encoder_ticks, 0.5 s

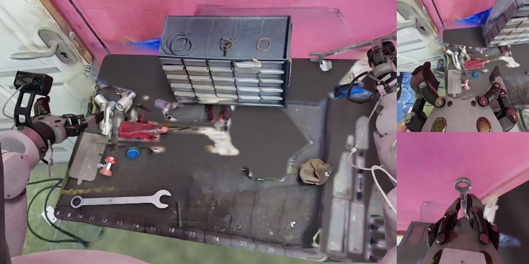R joints -24 -56 -15 -27 67 -33 -8, 683 -419 107, 99 8 -14, -8 -55 -83, 13. L joints 90 -84 -93 -127 77 -6 -65, 450 243 203, 79 -13 -59, -14 -99 2, 121. Camera 103 -191 871, 40 20 -89, 11 -98 -18
1774,1412,1882,1743,2809,1670,1955,13,3073,1090,986,598,2924,1983,1312,121

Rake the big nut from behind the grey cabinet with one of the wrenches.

1751,1418,1895,1759,2826,1633,1966,0,3073,1090,986,598,2924,1983,1312,121
